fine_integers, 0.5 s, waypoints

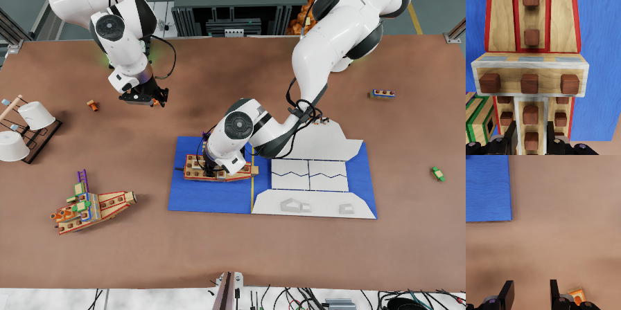R 343 -283 174, 0 0 -100, -5 -100 0, 41. L 582 -85 135, -1 -33 -94, 100 -4 1, 31. Camera 826 30 936, -33 -2 -94, 0 100 -2
34340,-28310,17426,31373,-801,-56,4080,58171,-8460,13494,20828,19895,-3460,3147

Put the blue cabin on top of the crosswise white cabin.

34349,-28303,17435,31376,-801,-49,4137,58161,-7858,13410,21007,19930,-3497,4647
